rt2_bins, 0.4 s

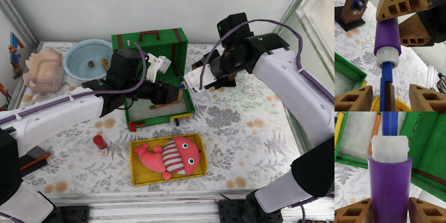R 388 -147 215, 36 36 -86, 73 47 51, 33. L 335 -66 208, 18 -91 -38, -67 -39 63, 37. Camera -5 1 702, 48 -7 -88, -4 -100 6

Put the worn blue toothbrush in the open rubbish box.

0 128 128 128 128 128 128 194 128 128 128 128 129 129 156
